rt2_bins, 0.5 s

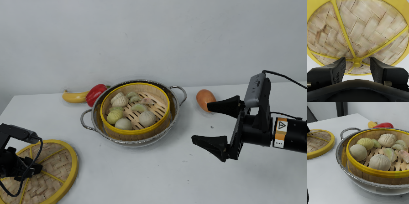R 315 -83 183, 43 87 -25, 89 -45 -1, 98. L 296 372 54, 42 -16 -89, 35 94 -1, 45. Camera 9 7 551, 72 5 -70, 1 -100 -7

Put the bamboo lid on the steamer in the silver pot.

0 128 128 128 128 128 128 4 128 127 129 126 128 128 151
